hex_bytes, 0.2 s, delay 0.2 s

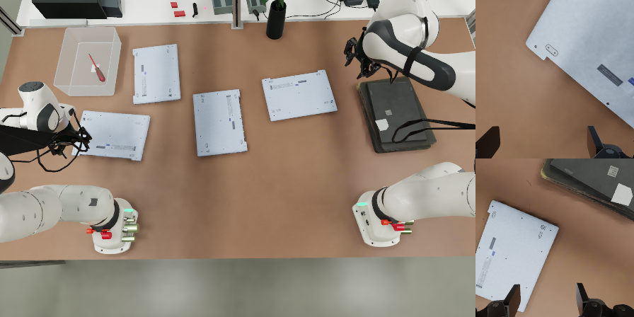R 408 880 616, 0 100 0, 54 0 -84, 62. L -674 1100 383, -5 95 -32, 81 22 54, 89. Camera 1221, -1 95 31, 100 1 0

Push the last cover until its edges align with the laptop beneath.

8008008008008008004D08337C78DE83378B9C502D
